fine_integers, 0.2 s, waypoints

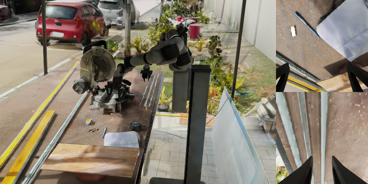R 273 -605 80, 0 -14 -99, 100 0 0, 29. L 370 249 242, 16 13 -98, -83 55 -6, 89. Camera 12 1789 853, 13 -93 -34, -99 -14 0
27274,-60529,8043,21481,21489,-1471,2910,36997,24880,24151,-13971,25891,565,8900

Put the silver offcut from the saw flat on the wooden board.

27371,-60210,9156,21533,21370,-1373,2986,37170,22879,23868,-13345,26037,373,8960
